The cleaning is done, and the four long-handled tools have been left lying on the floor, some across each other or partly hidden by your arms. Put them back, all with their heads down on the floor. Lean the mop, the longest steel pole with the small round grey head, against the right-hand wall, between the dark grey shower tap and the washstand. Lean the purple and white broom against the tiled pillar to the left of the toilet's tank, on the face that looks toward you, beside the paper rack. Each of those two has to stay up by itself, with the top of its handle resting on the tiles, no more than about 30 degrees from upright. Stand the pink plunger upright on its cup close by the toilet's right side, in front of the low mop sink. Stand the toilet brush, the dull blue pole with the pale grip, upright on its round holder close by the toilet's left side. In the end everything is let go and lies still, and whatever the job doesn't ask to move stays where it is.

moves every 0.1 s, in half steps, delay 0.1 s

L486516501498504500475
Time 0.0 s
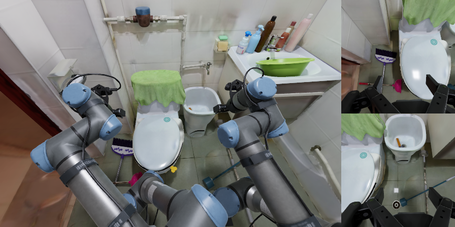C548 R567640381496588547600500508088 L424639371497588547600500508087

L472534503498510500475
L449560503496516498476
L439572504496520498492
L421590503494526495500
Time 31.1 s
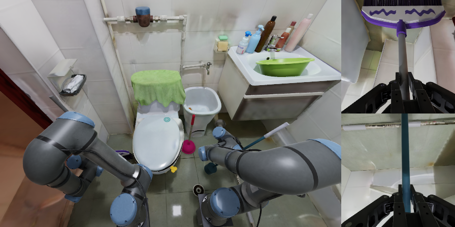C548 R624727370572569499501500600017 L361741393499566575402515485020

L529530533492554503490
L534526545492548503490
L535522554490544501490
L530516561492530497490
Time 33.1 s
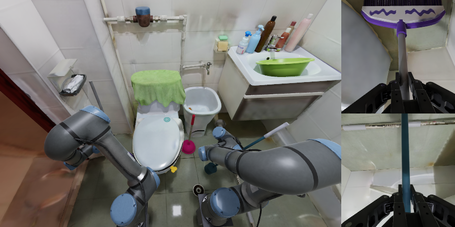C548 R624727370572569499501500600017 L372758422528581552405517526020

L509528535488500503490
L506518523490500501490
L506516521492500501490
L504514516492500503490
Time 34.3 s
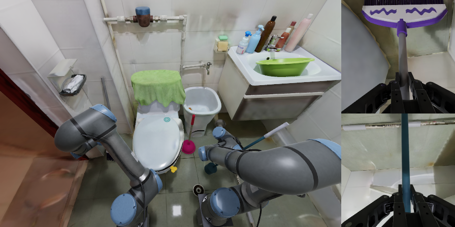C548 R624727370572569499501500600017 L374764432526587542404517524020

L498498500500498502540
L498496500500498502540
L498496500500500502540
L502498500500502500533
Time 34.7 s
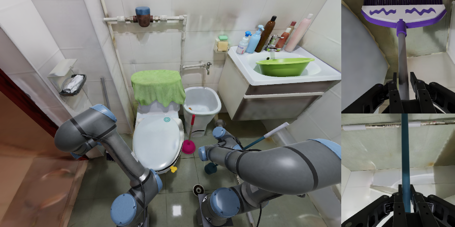C548 R624727370572569499501500600017 L374764431525587542404516523035

L502498500502500500521
L500498500502498500508
L500500500
hold
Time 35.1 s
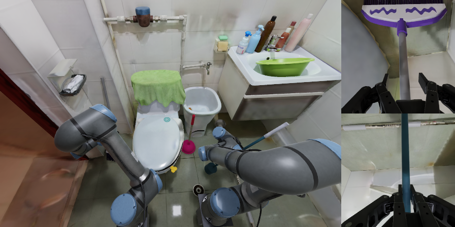C548 R624727370572569499501500600017 L374764431525587543404516523063

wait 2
R489488513500494496490 L497488492
R479474526503488490490 L494474483
R461452547508478483490 L485444470
R453442556510472479490 L479424464
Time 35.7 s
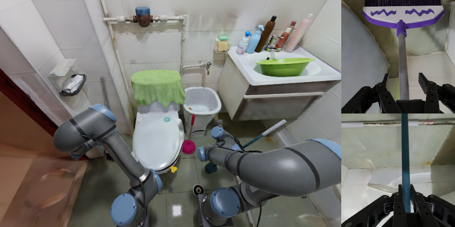C548 R621724373575567503497499600017 L373761430525587542404516523063

R435426570508464475490 L474398453
R427416575509460471490 L473384449
R416406580509456471490 L486368455
R414404580506454474490 L501360464500502500500
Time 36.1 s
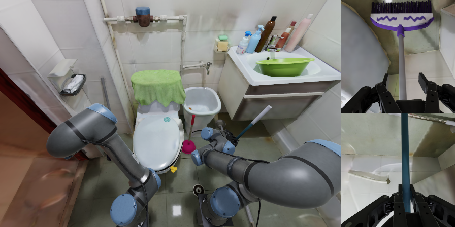C548 R610711385581553524474496597017 L369743422525587542404516523063

R412400576502454480490 L524358476502504500500
R411398572500454484490 L532358481
R412394564499456490490 L545358490506504501500
R412392560500456496490 L551360495506504501500
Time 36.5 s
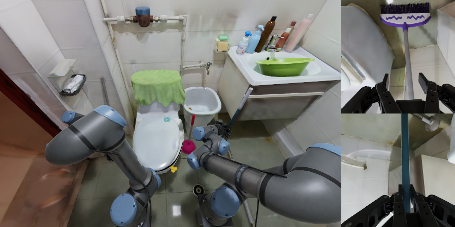C548 R594693398577543548447499585017 L373718417525587543404516525063

R419392551500458498490 L558362499506504503500
R423396545502460498490 L560364500504504502500
R430396540502462498490 L564364500506504501500
R430396538504462498490 L564366500506506501500
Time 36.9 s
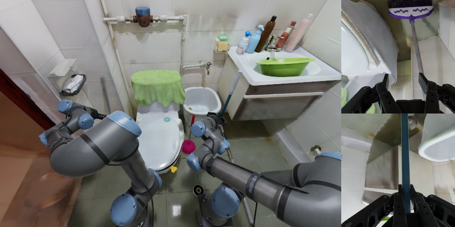C548 R579675408562542566427500569017 L383693416526586545405514528063

R429392531504460496490 L566366502508504501500
R427392529506460497490 L568368502506504501500
R425384525506458497490 L570368501508504501500
R425380523504456498490 L572368501506506501500
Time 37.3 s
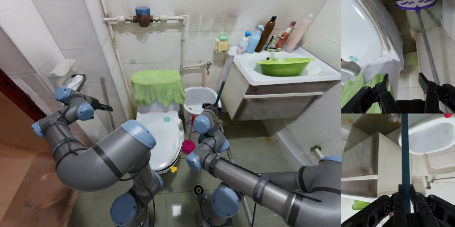C548 R567655413545538581413500549017 L394669416527584547406513531063

R422374517502450498490 L572370501508506501500
R422372515502448498490 L572370501508504501500
R420372513500444498490 L572370499508504501500
R419374510500444500490 L574370499508504501500
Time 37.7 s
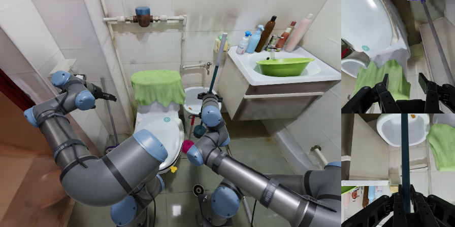C548 R552633417518537591402500519017 L407646416528582550407511534063

R404386513498444502490 L574370499508506501500
R392398516498444502490 L575372497508504501500
R378424535498452500490 L575370497508504501500
R375442550500458500490 L577372495510504501500
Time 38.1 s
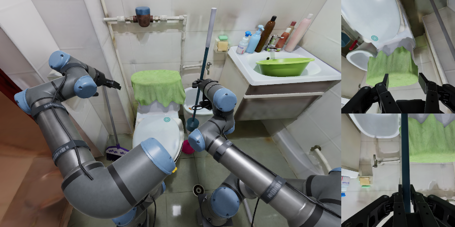C548 R534613419485538591401500484017 L420623416529579553408509537063

R369466564502468500490 L577372495510506501500
R369474566502470500490 L577374495510506501500
R369484564502476500490 L579372495510506499500
R368484560500478500490 L579376495510506499500
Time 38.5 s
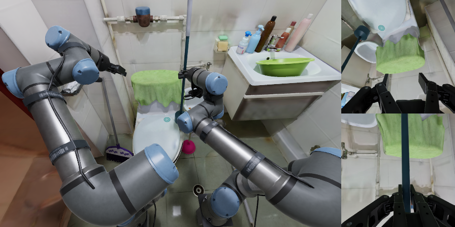C548 R511607430466537587407500464017 L434600415530576557409505541063

R381488547500484500490 L579376495510506499500
R392490538500486500490 L579378497510506501500
R415494524502490500490 L582378500510506499500
R430494517502490500490 L586380500510506499500
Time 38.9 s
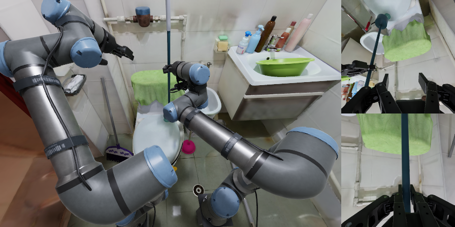C548 R490605439457537583411500454017 L448577414532572561410503544063

R461496508 L590388504510506499500
R484498504 L591394511510506499500
L586420524508506499500
L581442534506506499500
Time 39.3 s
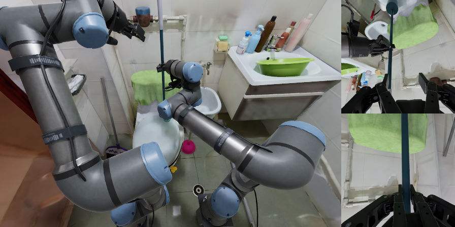C548 R483604440455537581413500451017 L464557415535568564412500548063

L564480540502506498500
L550498541
L525510529
L513504513
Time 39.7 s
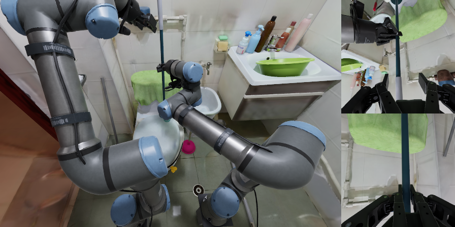C548 R483604440455537581413500451017 L475553421538567564414500550063

hold
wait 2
L509514513
L516526524
L530546539
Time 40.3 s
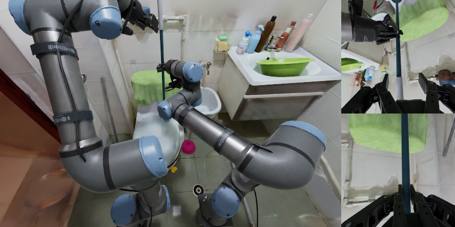C548 R483604440455536581413500451017 L476554423538567564414500550063

L540554544
L543560550
L537558552
L528550547
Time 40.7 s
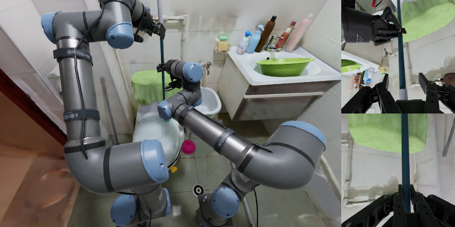C548 R483604440455536581413500451017 L483563431538567565414500550063

L522540538
L517530528
L514528525
L507516515500500502460
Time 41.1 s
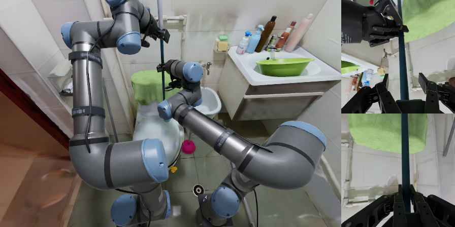C548 R483604440455536581413500451017 L487570438538567564414500550063

L501506506500500502460
L498498498502500500460
L498498496500500500460
L498496496500500500469
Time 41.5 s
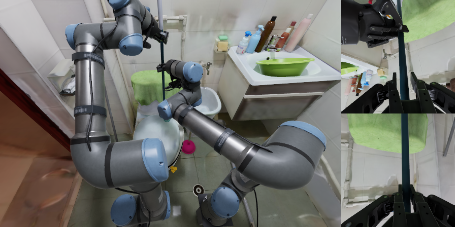C548 R483604440455536581413500451017 L488572439537567565414499550026

L500496498500500500478
L500500502500500500483
L500500502500500500483
L500500500500500500483
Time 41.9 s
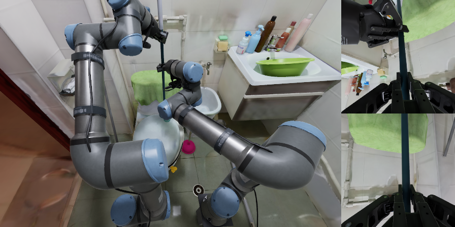C548 R483604440455536581413500451017 L487571439537567565414499550017

hold
R500498498500500500540
R500498496500500500540
R500498496500500500540
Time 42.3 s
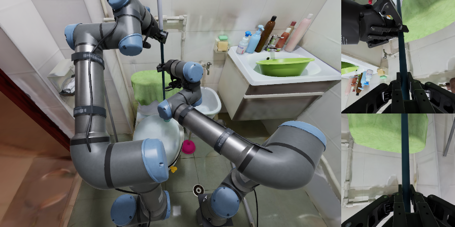C548 R483604440455536581413500451021 L487571439537567565414499550017

R500500498500500500538
R510496483500500500525
R517488467500500500513
R534474439
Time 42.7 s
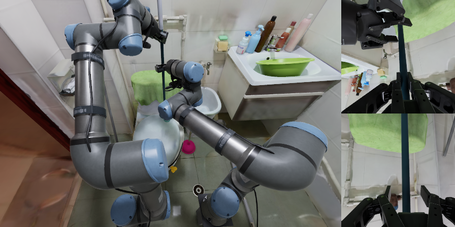C548 R484603438455536581413500451063 L487571439537567565414499550017

R541466424
R563464404500502502500
R574464397499502506500
R600506417498512520500 L478504502500504500490
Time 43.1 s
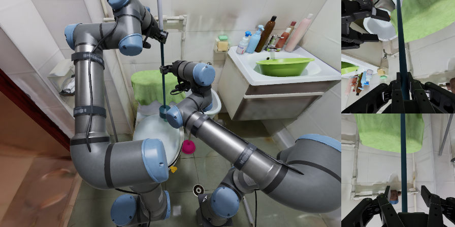C548 R493597424455536582412499452063 L488571439537567565414499550017

R614544442495522532500 L457508504500508500490
R617592479494534542500 L425516505500512500490
R609602494494536542500 L413516506500512500490
R597620511494538542500 L385514505500514500490
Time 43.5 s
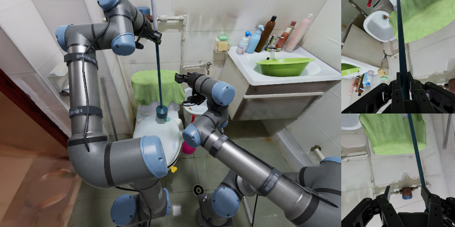C548 R512606415460530587408481465063 L479573439541566563416499555017

R595622515494540542500 L371510504500514500490
R587628518494540542495 L353506502500510500490
R584630520494540540495 L351502500
R582632520492538537493 L350502498498496500490
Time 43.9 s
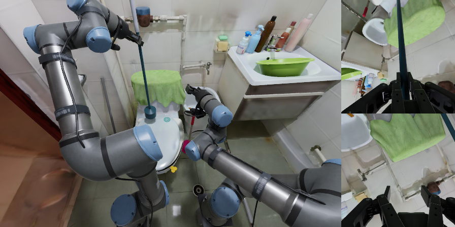C548 R529628417476524594411456488061 L456574440545566560421499561017

R583632518492538537500 L350504496498492500490
R581632516492538537500 L352518494498482500490
R581634514494538538500 L352526492500476502490
R579634512494538538500 L364554491500470502490
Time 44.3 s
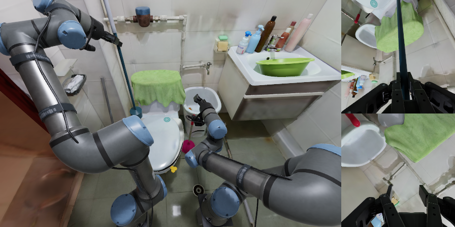C548 R543651421493525597424436511056 L429576439541567562417500555017

R581636510494538538500 L373570486500470504490
R580634508495538536494 L401604487500474502490
R580636504495538536494 L419618486500476502490
R578636499495538536492 L451638491500484500490
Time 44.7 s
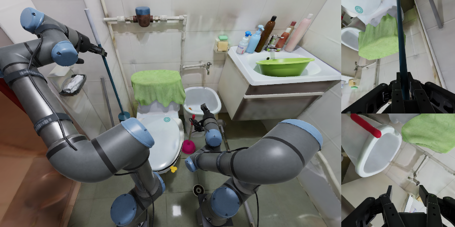C548 R558675422510528596445421529054 L408590437528568568408498540017

R577638497497536536500 L466640495500488498490
R577638493497536534500 L484646500
R575638489499536534500 L489646505
R576636483499536534500 L493646509
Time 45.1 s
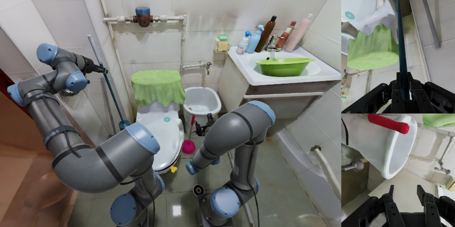C548 R571699422524534591472413540048 L402616437524567570406499534017

R574636481501534534500 L495646512
R575636477501532532500 L498648516500504500490
R573636475501532532500 L502650520500506500490
R571638471503532532500 L504650524500508500490
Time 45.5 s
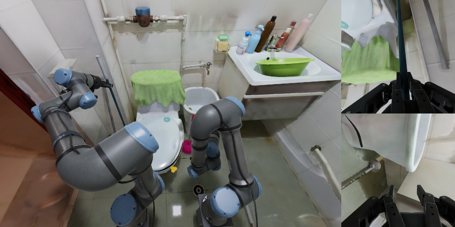C548 R585724418535540585500409542048 L401642439525567570406499535017

R569636470503532532500 L504650526500508500490
R567638466505532531500 L506646527500510500490
R568636464505532531500 L508644527500510500490
R566638462507530529500 L508628523500508500490
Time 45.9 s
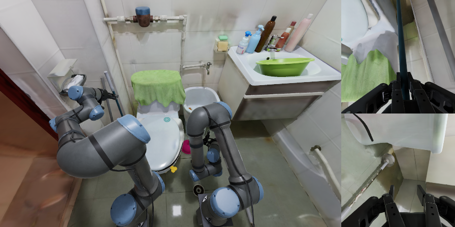C548 R597748413543545578526411538048 L401668444528567569408498540017

R566636462507530529500 L508616519498506498490
R564638460510528527500 L507588513
R564636460509528529500 L509572511
R564638460510526527500 L506538505
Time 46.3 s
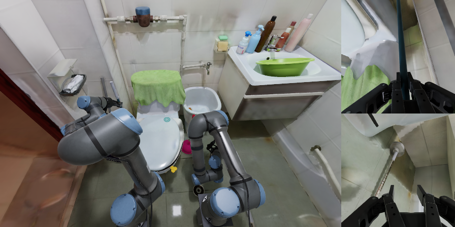C548 R609773406548550572547416526048 L403687447531567567410499543017

R564638462510526527500 L504520502
R563636468512526523500
R565634474512526521500
R559620490510520517500
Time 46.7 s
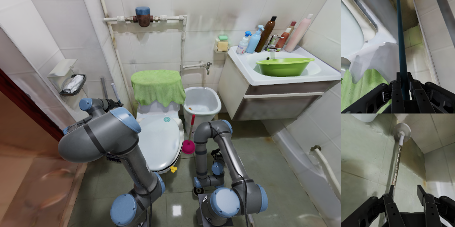C548 R620797400551553567563424511048 L403690448531567567410499543017

R556606499509516515500
R545578510507510509500
R539562516503508506500
R521532512
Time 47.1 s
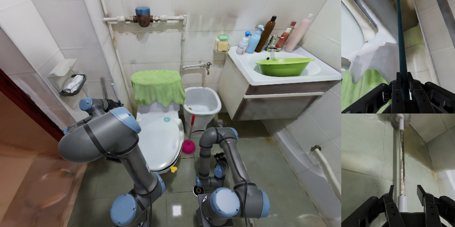C548 R629814400554553565570429501048 L403691447531567567410499543017

R510516505
hold
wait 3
R509510511 L500518500
R520520522 L500536500
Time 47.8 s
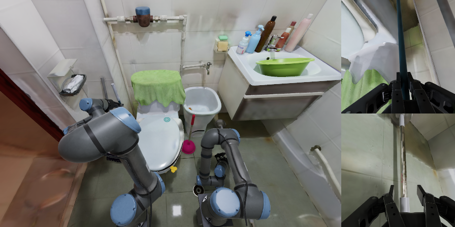C548 R631818402554554565571429500048 L403691447531567567410499543017

R534532541 L500552500502502498490
R539540550500502500500 L500552500
R543542554 L500540500
R543544550 L498530500
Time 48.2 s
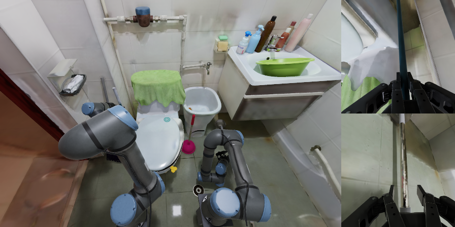C548 R637823409554554565571429500048 L403699447533566567410500544017

R536534540 L498518500
R529530533 L498518500
R522522524 L498508500
R520520522 L498504500
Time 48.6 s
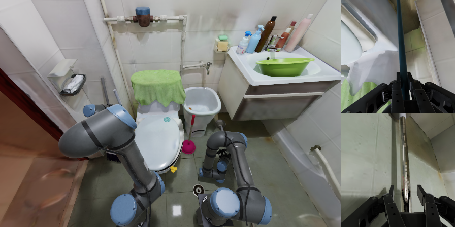C548 R643829416554554565571429500048 L403703447533566567410500544017

R511510511500500500460 L498500500500498500540
R504504502500500500460 L498502500500498500540
R498500496500500500460 L498502500500500500540
R498498496500500500467 L500502500500500500536
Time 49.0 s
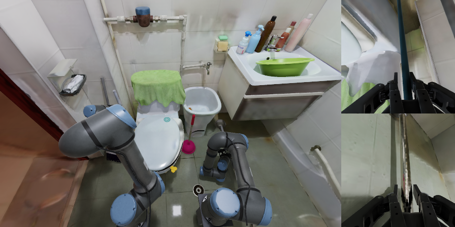C548 R645831419554554565571429499028 L403704447532566568410500543032

R498500496500500500478 L500500500500500500524
R498500498500500500478 L498498502500500500512
R498500500500500500478
hold
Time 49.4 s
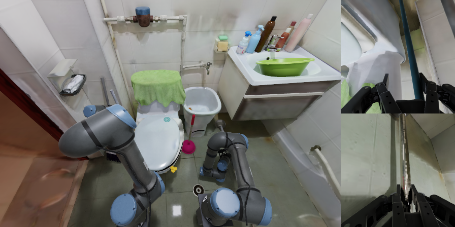C548 R645831418554554565571429499023 L403704447532566567410500543062

hold
hold
R500486500496500500490 L493488487
R500472500492500499490 L487474473
R502446500486500499490 L478454454
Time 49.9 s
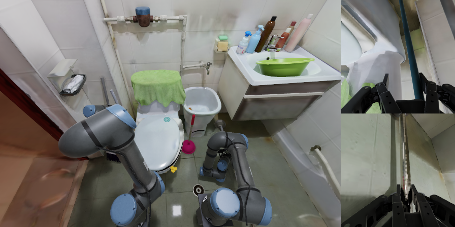C548 R645830418554555564571429501023 L403703446533566567410500543062

R502430502484500500490 L473442443
R502406500476500500490 L466428431
R502390498472500499490 L463420422
R507370495464498497490 L465422426
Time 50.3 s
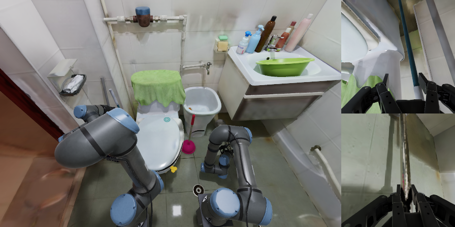C548 R645818417554562556571430509023 L397693436533566567410500543062

R513360491460496496490 L466430433
R523356490458492496490 L475446447
R533358487458490496490 L478454456
R542366486460488496490 L490474477
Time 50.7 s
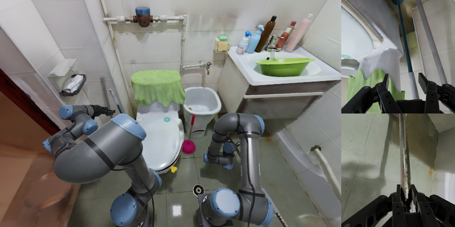C548 R647794415554574541569434529023 L392681424533566567410500543062

R544372486460486496490 L493486489
R548378484460482494490
R550378485460480494490
R546382480459478490490
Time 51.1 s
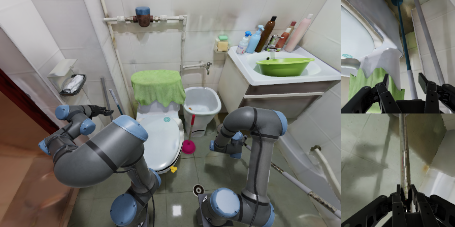C548 R655772412553581525563443552023 L391679422533566567410500543062

R544384480457476490490
R532394477457474486490
R527400474457474486490
R509412469458476482490
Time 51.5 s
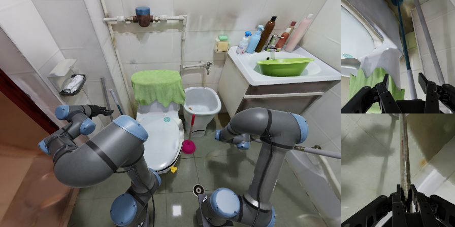C548 R661753407555583511550456575023 L391679422533566567410500543062

R499420466458476482490
R482432460460478480490
R472440453460480480490
R457452448460484478490
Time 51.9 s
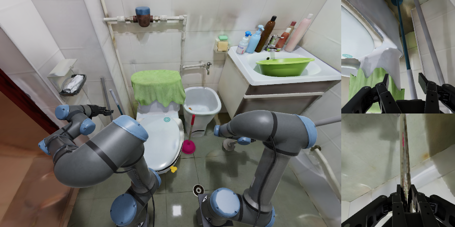C548 R660740401564577498534474590023 L391679422532566567410500543062

R451458445462486478490
R449472447468490479490
R452478451472492481490
R461486462479496486490
